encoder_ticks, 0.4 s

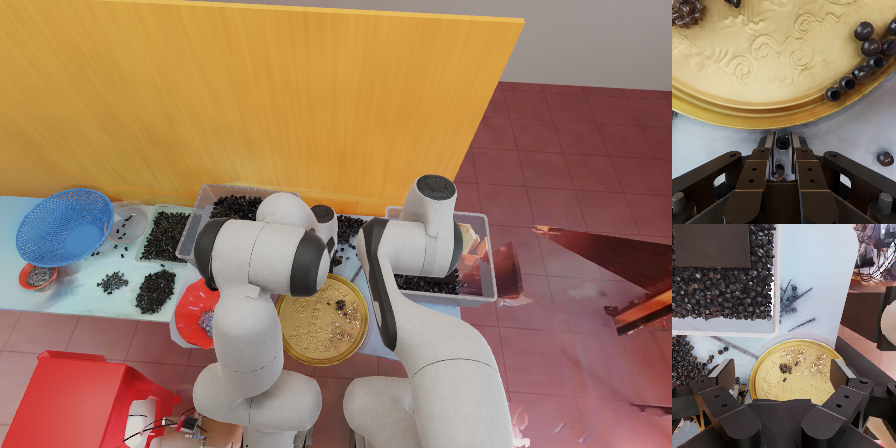R joints 0 -42 0 -154 1 112 44, 327 -150 322, 0 2 -100, -100 -1 0, 85. L joints -4 19 -6 -145 7 163 124, 443 66 22, -1 0 -100, 9 100 0, 12. Camera -84 -3 1178, 52 3 -86, 7 -100 1
2045,1574,2045,301,2055,3323,2549,85,2006,2261,1981,396,2126,3907,3459,12

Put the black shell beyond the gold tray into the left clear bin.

2045,1574,2045,301,2055,3323,2549,85,2042,2053,1956,385,2047,3715,3479,0
